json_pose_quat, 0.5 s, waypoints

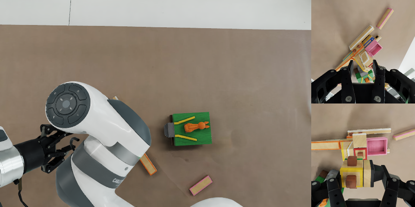R 496 127 229, 0 1 -100, 85 52 1, 64. L 432 250 224, 28 -45 -85, 93 -9 36, 47. Camera 452 1 864, 15 -2 -99, 0 -100 2
{"right": {"position": [0.496, 0.127, 0.229], "rotation": [0.005, -0.488, -0.873, -0.006], "gripper": 0.064}, "left": {"position": [0.432, 0.250, 0.224], "rotation": [0.274, 0.739, 0.614, -0.038], "gripper": 0.047}}

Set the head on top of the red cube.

{"right": {"position": [0.504, 0.134, 0.210], "rotation": [-0.002, -0.469, -0.883, 0.001], "gripper": 0.023}, "left": {"position": [0.432, 0.251, 0.224], "rotation": [0.275, 0.737, 0.616, -0.042], "gripper": 0.048}}
